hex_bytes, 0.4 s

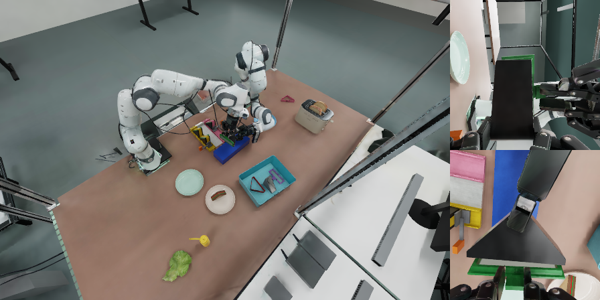R 22 937 735, -21 95 -22, 77 2 -64, 21. L 58 993 778, -88 -10 -46, 8 -99 8, 44. Camera 1204, 0 83 55, 100 0 0

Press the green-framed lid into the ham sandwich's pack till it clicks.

8148007FD8137FA855FFF800800800800800800F38
